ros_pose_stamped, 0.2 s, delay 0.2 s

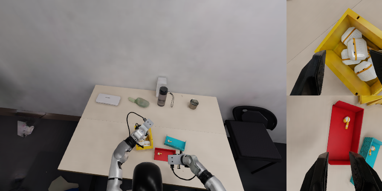R 245 -172 116, 31 42 -85, 93 4 36, 27. L 431 15 137, 59 -14 -79, -61 -73 -32, 57. Camera -85 33 1073, 66 -1 -75, 3 -100 3
right_pose: {position: {x: 0.2450, y: -0.1720, z: 0.1162}, orientation: {x: -0.638, y: -0.721, z: -0.272, w: 0.025}}
right_gripper: {position: 0.0268}
left_pose: {position: {x: 0.4309, y: 0.0152, z: 0.1372}, orientation: {x: -0.873, y: 0.366, z: -0.319, w: 0.051}}
left_gripper: {position: 0.0566}

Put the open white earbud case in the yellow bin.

right_gripper: {position: 0.0264}
left_pose: {position: {x: 0.4272, y: 0.0131, z: 0.1357}, orientation: {x: -0.876, y: 0.362, z: -0.316, w: 0.036}}
left_gripper: {position: 0.0567}
